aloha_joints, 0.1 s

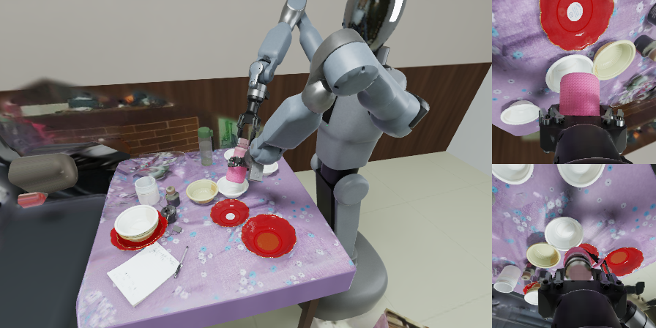R joints -81 -45 43 130 -62 21 3, 397 -126 261, 35 42 -84, -72 70 5, 53. L joints 118 72 -58 -109 103 14 -2, 439 -79 164, 18 -71 -68, 94 -8 34, 76. Camera 605 775 773, -19 -81 -56, -97 23 0
[2.051, 1.265, -1.005, -1.906, 1.796, 0.240, -0.030, 0.73, -1.420, -0.791, 0.758, 2.267, -1.087, 0.370, 0.054, 0.51]

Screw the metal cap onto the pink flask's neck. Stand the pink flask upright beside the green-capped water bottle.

[2.051, 1.265, -1.004, -1.905, 1.797, 0.239, -0.031, 0.34, -1.448, -0.801, 0.770, 2.261, -1.084, 0.355, 0.042, 0.12]
